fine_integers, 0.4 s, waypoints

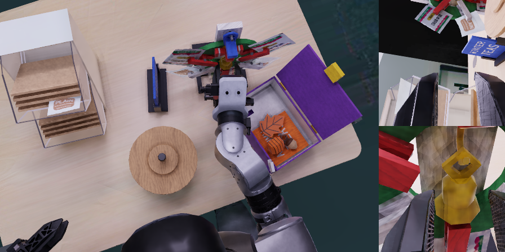R 336 -193 134, 92 -32 -23, -33 -94 1, 28. L 152 192 167, 42 -91 -1, -17 -7 -98, 20. Camera 93 -26 968, 19 -7 -98, -34 -94 0
33647,-19319,13389,22815,-3814,17934,2806,15196,19156,16729,-6442,20085,-20781,1952

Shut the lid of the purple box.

32404,-18894,13708,22788,-3855,17983,2836,15157,19199,16737,-6429,20081,-20858,2006
